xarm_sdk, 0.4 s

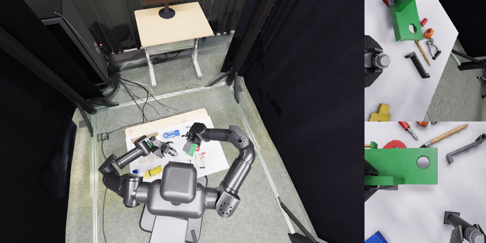R 377 -75 140, -1 0 -100, 34 94 -1, 12. L 272 51 113, -25 -73 -63, -87 46 -18, 21. Camera 66 -6 1294, 38 2 -92, 8 -100 2
right.set_servo_cartesian([377.1, -75.0, 140.2, -179.6, -0.5, 160.0])
right.set_gripper_position(96)
left.set_servo_cartesian([272.0, 50.7, 113.1, -163.7, -48.8, -130.1])
left.set_gripper_position(173)

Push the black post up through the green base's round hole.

right.set_servo_cartesian([377.1, -74.9, 140.1, -179.6, -0.5, 160.0])
right.set_gripper_position(0)
left.set_servo_cartesian([276.6, 49.5, 113.6, -176.9, -51.8, -113.8])
left.set_gripper_position(0)
